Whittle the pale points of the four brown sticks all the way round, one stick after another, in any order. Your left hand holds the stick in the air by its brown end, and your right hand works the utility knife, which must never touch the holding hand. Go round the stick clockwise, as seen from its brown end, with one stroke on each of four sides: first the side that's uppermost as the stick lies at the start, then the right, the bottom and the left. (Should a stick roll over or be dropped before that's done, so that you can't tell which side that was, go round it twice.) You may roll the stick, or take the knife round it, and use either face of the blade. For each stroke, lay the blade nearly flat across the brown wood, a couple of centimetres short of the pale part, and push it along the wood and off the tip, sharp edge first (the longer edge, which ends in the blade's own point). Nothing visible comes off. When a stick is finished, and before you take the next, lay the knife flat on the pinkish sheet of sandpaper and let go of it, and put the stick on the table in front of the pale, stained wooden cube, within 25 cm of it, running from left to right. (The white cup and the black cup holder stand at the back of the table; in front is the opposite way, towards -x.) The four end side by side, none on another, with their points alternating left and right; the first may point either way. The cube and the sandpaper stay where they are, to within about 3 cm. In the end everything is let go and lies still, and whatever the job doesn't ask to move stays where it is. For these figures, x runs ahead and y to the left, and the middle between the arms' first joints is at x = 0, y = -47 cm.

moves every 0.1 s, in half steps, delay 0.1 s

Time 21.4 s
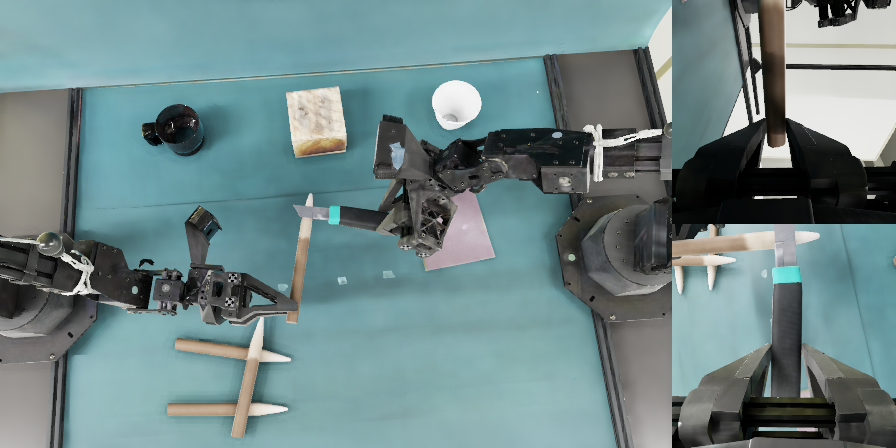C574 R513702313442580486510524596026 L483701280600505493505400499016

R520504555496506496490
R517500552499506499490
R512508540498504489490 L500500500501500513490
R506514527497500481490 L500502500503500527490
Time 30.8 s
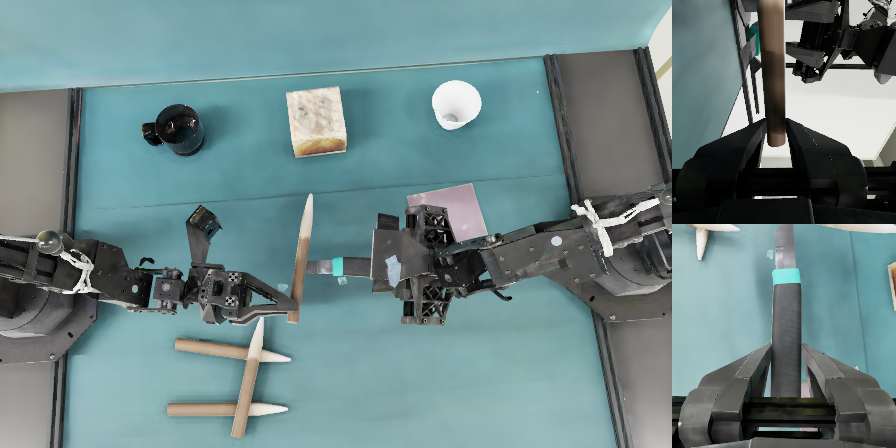C574 R513705294448584513504487599026 L483700280600505492505400499016

hold
hold
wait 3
R493494495501504507490
R488488492501508513490
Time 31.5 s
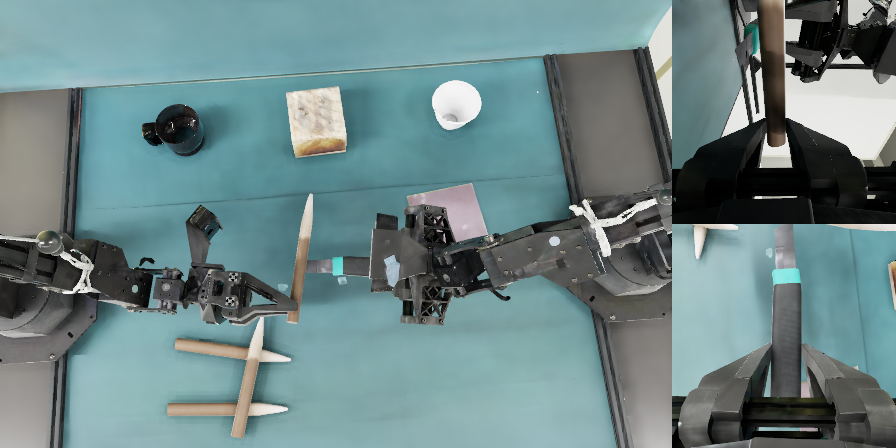C574 R513705295447584514506487599026 L483700280600505492505400499016

R485484489502508514490
R487484485502506514490
R489488494504502510490
R493492501503500506490
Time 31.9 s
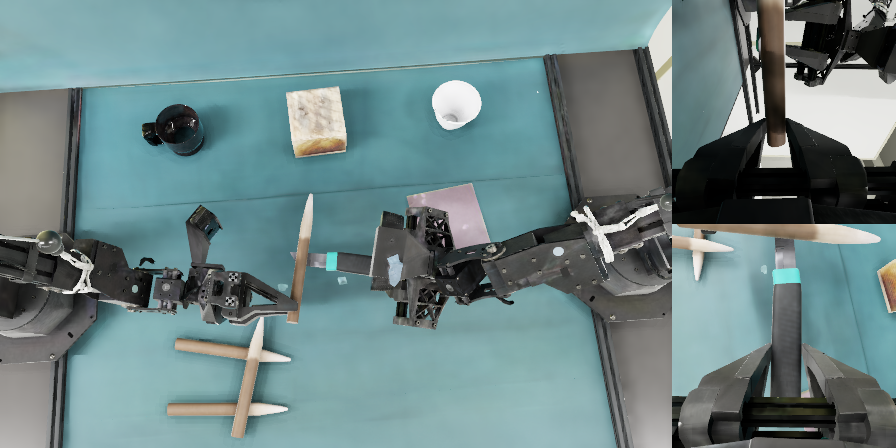C574 R511703294442579518513487598026 L483700280600505492505400499016

R495496515503502503490
R495496524503504503490
R495496539506506500490
R499498550509508498490
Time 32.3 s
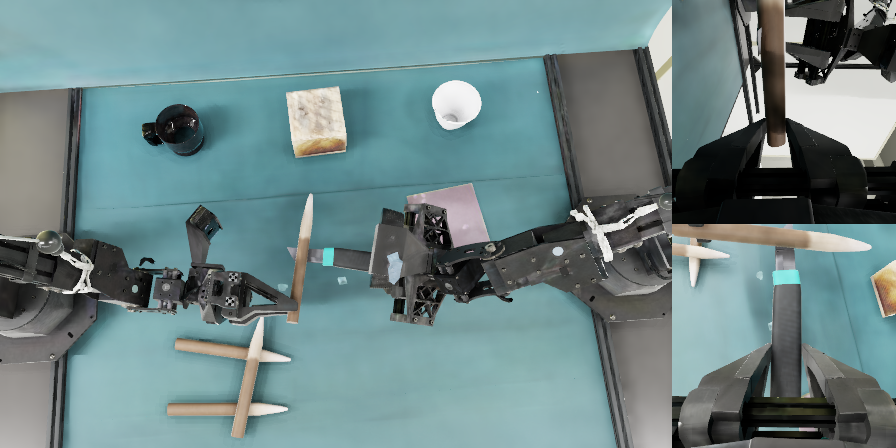C574 R510702298441578520515486598026 L483700280600505492505400499016

R499496555510508499490
R498496558510506499490
R497494559511506501490
R497494559510508502490
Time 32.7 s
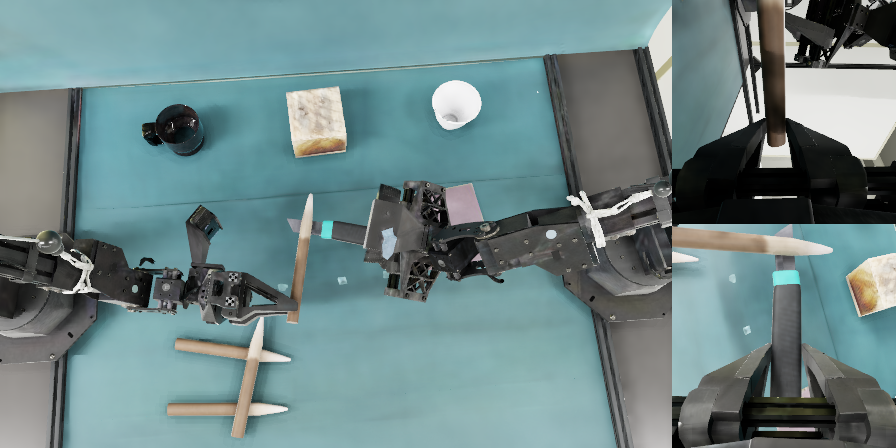C574 R510702308443577527519480596026 L483700280600505492505400499016

R494494559506506503490
R494494562503506503490
R497498562
R498498558
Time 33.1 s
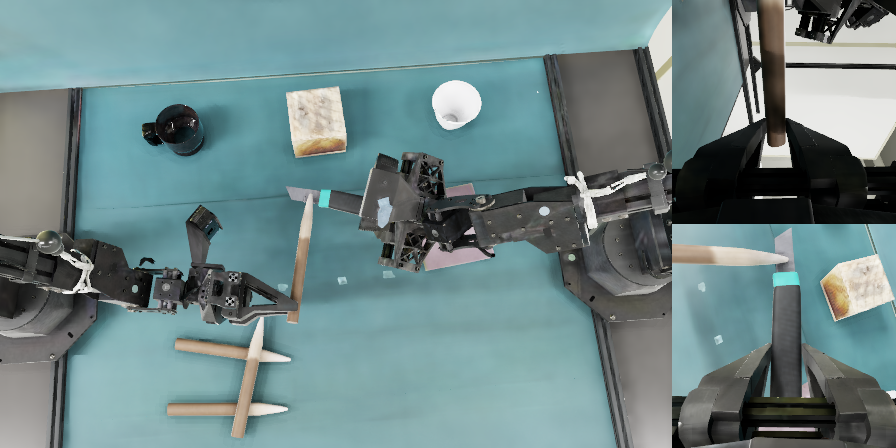C574 R509701318443576532523478595026 L483700280600505492505400499016

R519500536501496499490 L495500507488496508490
R541502519503492497490 L491502517477494516490
R562504506503490497490 L496502528473488524490
R568506504503490497490 L502504538477484531490
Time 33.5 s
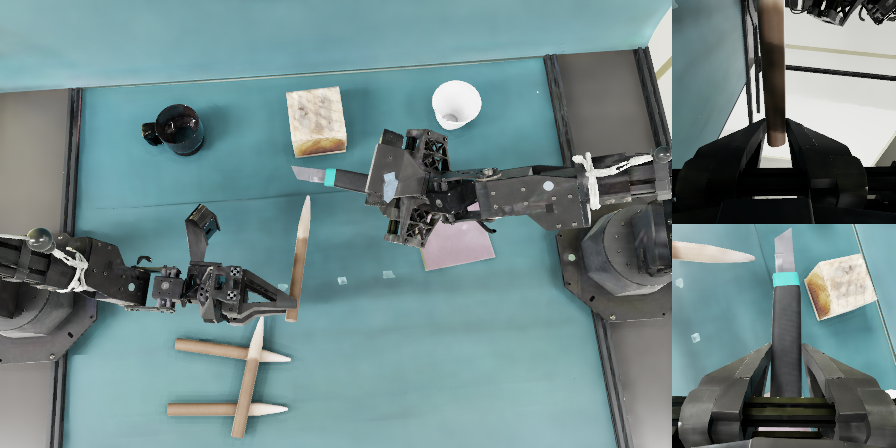C574 R515701324443576531518475595026 L482702283599517496517402512016

R572510505500488497490 L510508544477482534490
R571514504497486494490 L518504543478482533490
R565518503495486494490 L520504546478482533490
R561520502493486495490 L522502545481480533490
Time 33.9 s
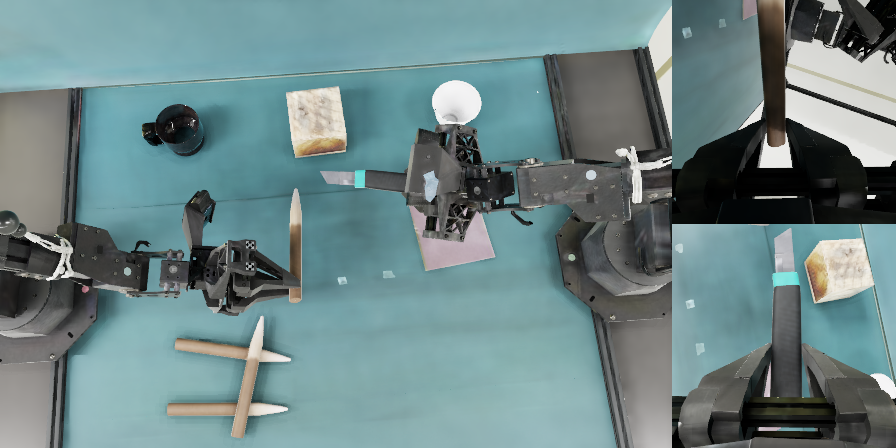C574 R524701325442577526509474596026 L483705289593536502534410527016

R551520500492488497490 L523502547481480533490
R544520498492488497490 L525502542480480532490
R537522496493488495490 L525504545480478532490
R536524495493488495490 L526506547481478533490
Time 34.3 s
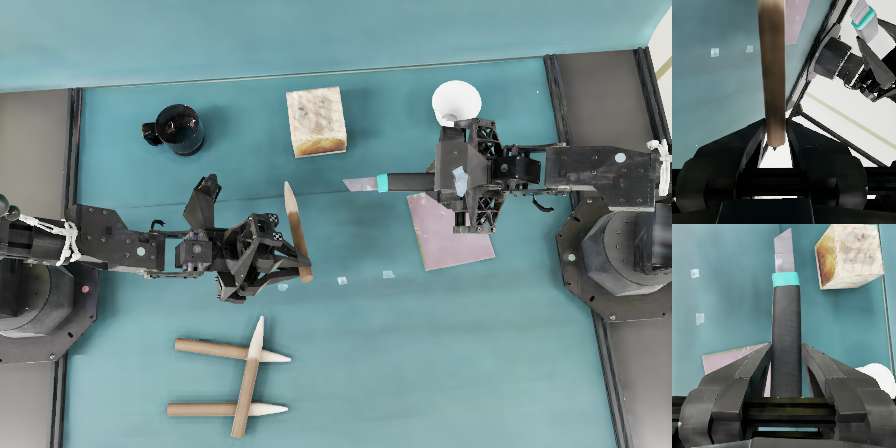C574 R531703325442579519498476597026 L486708297583556507548423543016

R533522495492488497490 L526512547483478534490
R530524494492488497490 L527512545483478534490
R529524496492488497490 L527512545481476533490
R529526493490486495490 L527512545483474532490
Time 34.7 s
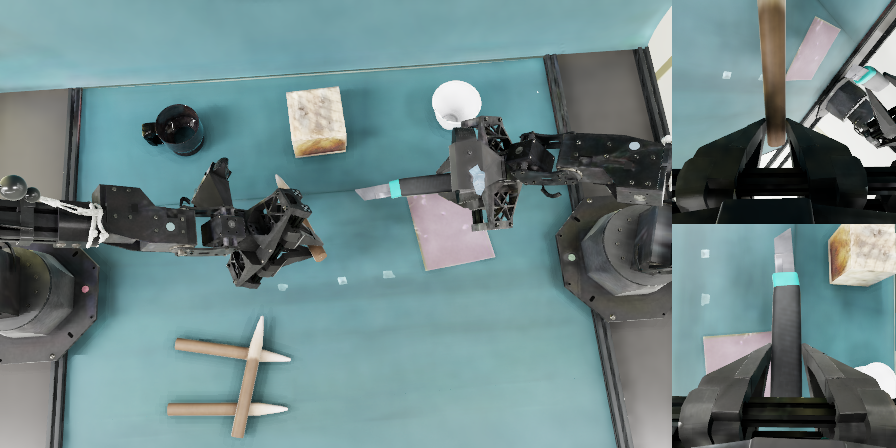C574 R535706325441580511488477597026 L490711304567574511556441558016

R527528492488486495490 L526514547484474533490
R527532492485486495490 L527514548484476533490
R527534492485486495490 L529514550484476533490
R529538490482486495490 L529512550484474533490
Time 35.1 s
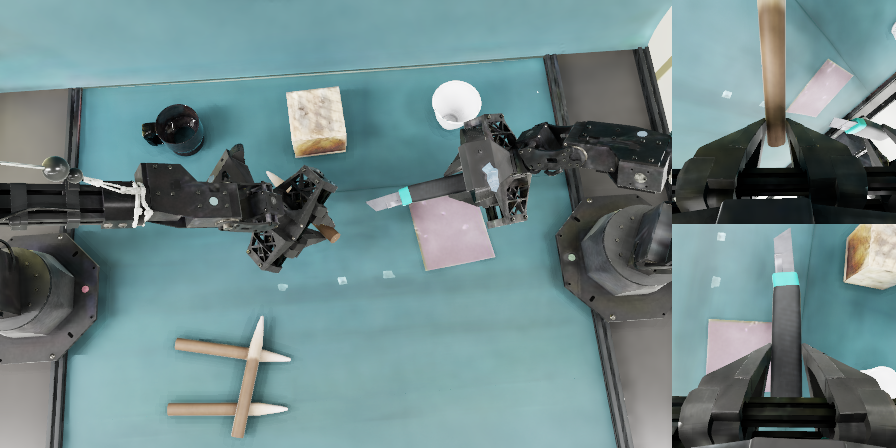C574 R539709326442581500474481595026 L494716313544589511557463573016

R526542487482486495490 L529514550486472532490
R525542486480484496490 L529516550486472532490
R522544486479484495490 L527520551487472533490
R521546484479484495490 L528520552487472533490
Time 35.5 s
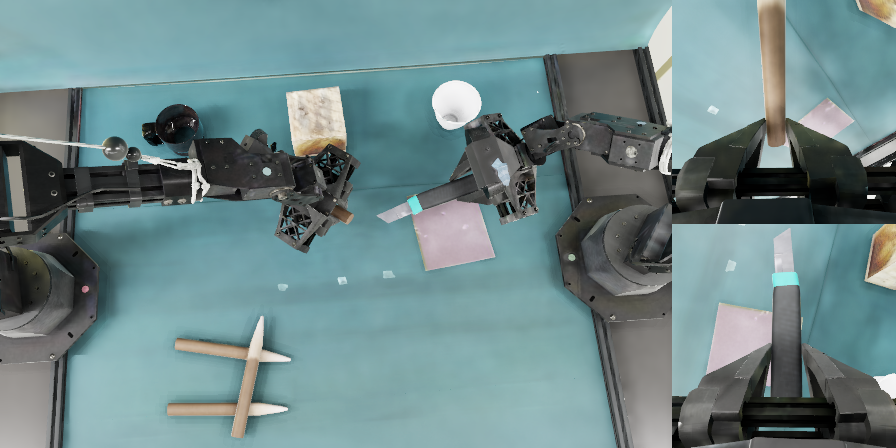C574 R542714325443582489464487592026 L498721320525596508551479583016

R519548483479484495490 L526520549489468529490
R518548481480482496490 L523518547489466526490
R515552481480482496490 L523516541492462521490
R514554479479482497490 L524516538492460518490
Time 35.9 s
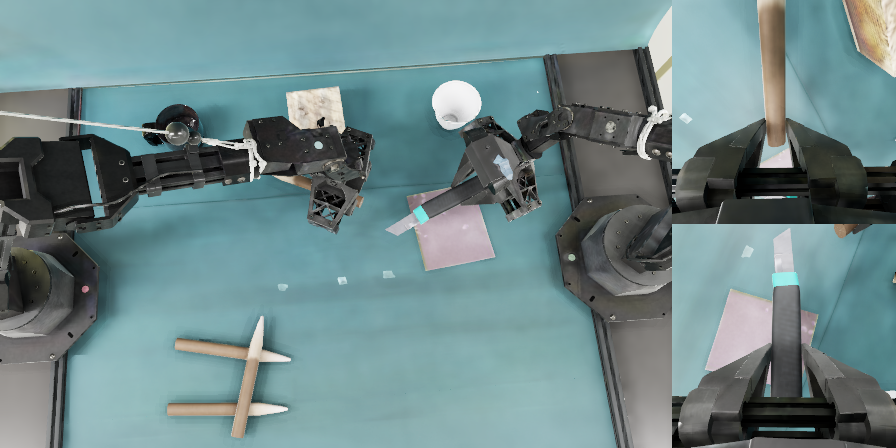C574 R544721325447581477452494588026 L501728328505600504536494593016

R512554481482484498490 L519516534495458515490
R511552482483486499490 L517514528497458511490
R508548482487488501490 L514512522498456507490
R507542483490490501490 L513510521500458503490
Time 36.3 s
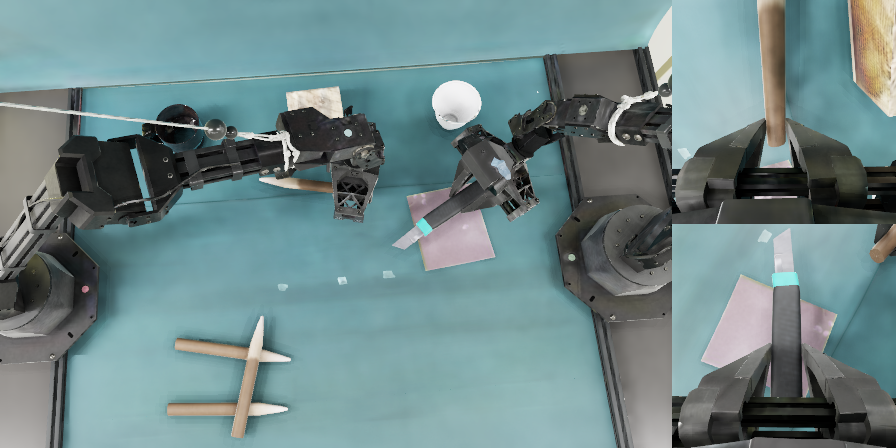C574 R544730324450580467443498582026 L504735332495600500510500599016

R507530483492494500490 L512500513500472500490
R506526486494496500490 L510496508501484499490
R506524486 L508496506502492496490
R506524486494496500490 L507496505502496496490
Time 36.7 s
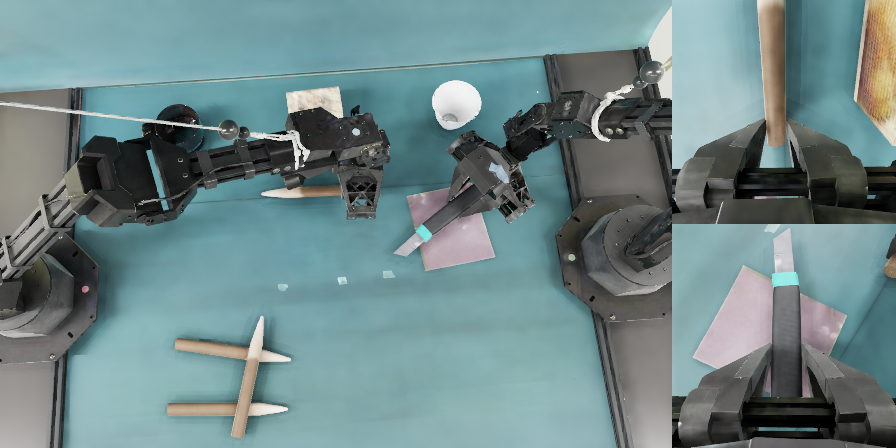C574 R544734324450579464439497579026 L505739333494600500498500600016

R508518485 L506492503
R508516485 L503496503
R508518485 L501498501
R508520485 L501498501
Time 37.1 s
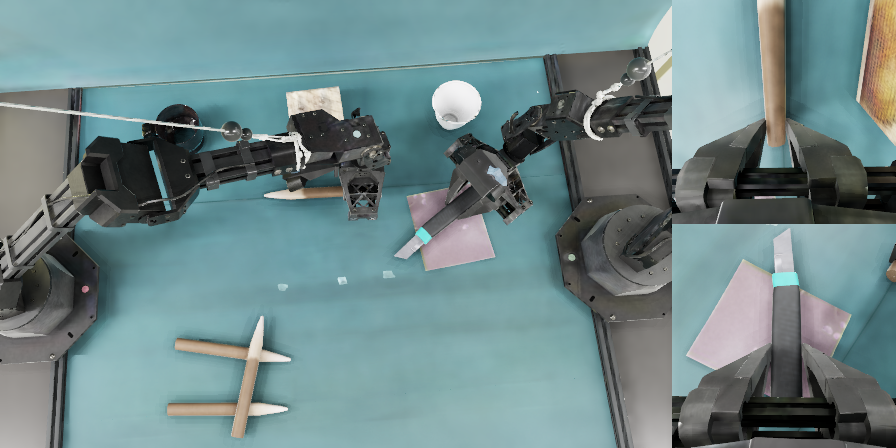C574 R544737324451579463438497578026 L505740333495600500498500600016

R508518485 L500496503
R509510483493502498490 L500496503
R511506482493502498490 L499496501
R511504482493502498490 L500494503
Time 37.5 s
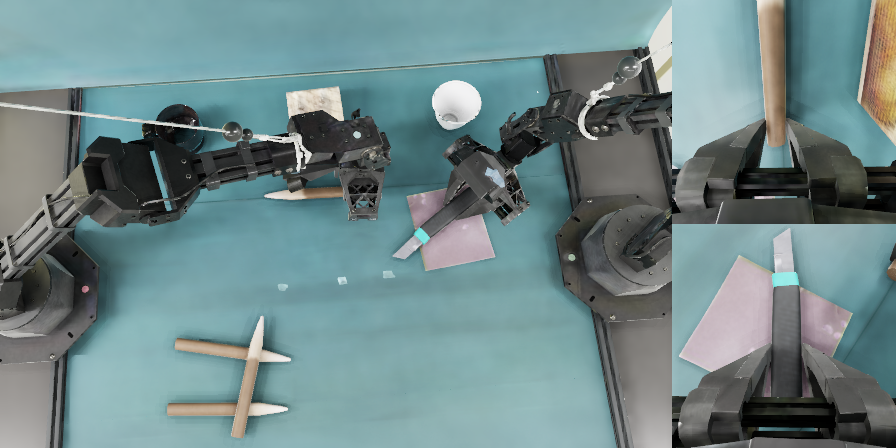C574 R544738324450579464438497578026 L505741333495600500498500600016

R511504482494502497490 L500494503
R511504482 L499494501
R508504485 L499494501
R506502489 L499496501
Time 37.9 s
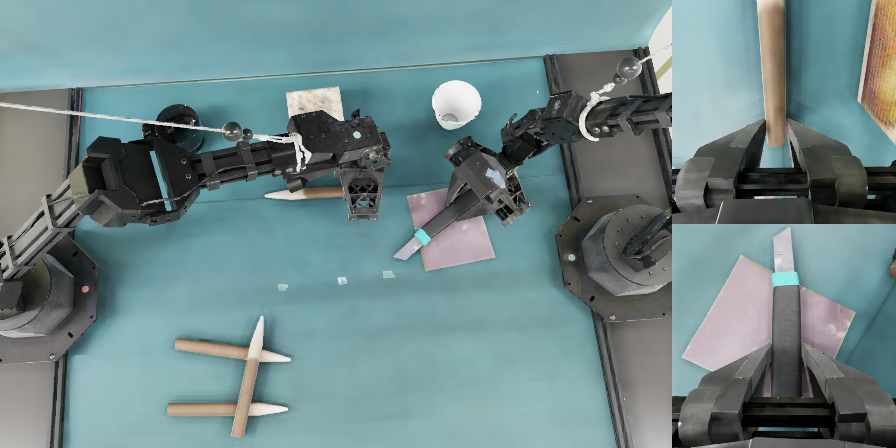C574 R544739324450579463439498579026 L506741333495600500498500600016

R503500492 L499496501
R503500494 L499496501
L499496501
L499496501
